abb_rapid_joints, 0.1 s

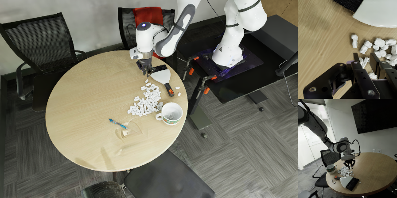R joints -1 28 -7 -121 7 147 -44, 564 -80 91, -3 2 -100, -49 87 3, 24. Camera 864 583 897, -24 -50 -83, -90 43 0
MoveAbsJ [-1.1,27.7,-7.2,-121.2,6.9,147.5,-43.8], vmax, fine, tool0;
g_MoveTo 24.3;

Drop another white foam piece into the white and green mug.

MoveAbsJ [-1.0,29.8,-7.2,-119.4,5.9,149.1,-43.7], vmax, fine, tool0;
g_MoveTo 24.8;
